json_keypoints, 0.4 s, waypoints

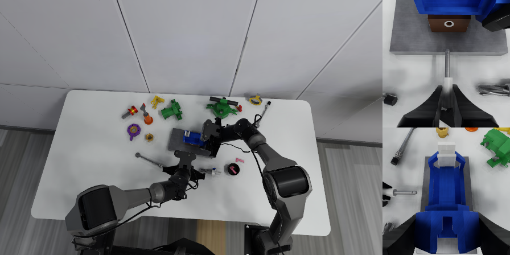R 366 -76 80, 8 61 -79, 99 -13 0, 67. L 256 -9 44, 49 -8 -87, -14 -99 1, 14. Camera 58 -45 958, 38 3 -92, 5 -100 -1
{"right": {"points": [356.6, -148.8, 174.6, 322.8, -70.6, 79.5, 409.0, -81.5, 79.7]}, "left": {"points": [197.1, -0.2, 147.7, 253.7, -26.1, 43.8, 258.5, 7.1, 43.5]}}

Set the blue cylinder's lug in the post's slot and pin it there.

{"right": {"points": [358.1, -149.3, 172.4, 313.3, -69.7, 77.3, 421.5, -83.3, 77.5]}, "left": {"points": [197.4, -0.4, 147.4, 254.9, -19.6, 43.4, 257.8, 0.2, 43.3]}}
